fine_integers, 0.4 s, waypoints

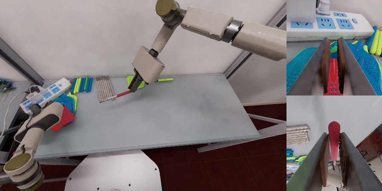R 496 -142 126, -34 50 -80, -93 -32 19, 11. L 482 235 53, 83 29 -49, 45 -85 27, 7. Camera 200 -140 551, 51 -9 -85, -10 -99 5
49632,-14199,12613,-22324,16894,8852,1087,48222,23490,5290,-25601,-8520,-15857,747

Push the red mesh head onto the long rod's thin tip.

49639,-14203,12612,-22322,16896,8851,0,47520,20139,8970,-25787,-6716,-16125,0
